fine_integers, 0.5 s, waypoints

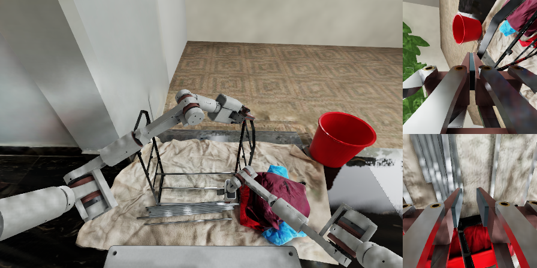R 599 -123 70, 30 2 -95, 95 0 30, 21. L 671 -182 560, 40 -73 -55, -25 48 -84, 0. Base. Camera 113 1 1029, 71 0 -71, 0 -100 0
59916,-12322,6964,20612,20666,3356,2138,67080,-18227,55956,-6253,24934,-13452,0,0,0,0

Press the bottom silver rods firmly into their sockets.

58846,-12322,6716,20749,20829,2952,2202,66987,-18097,55488,-6245,25207,-13074,0,-1,1,3
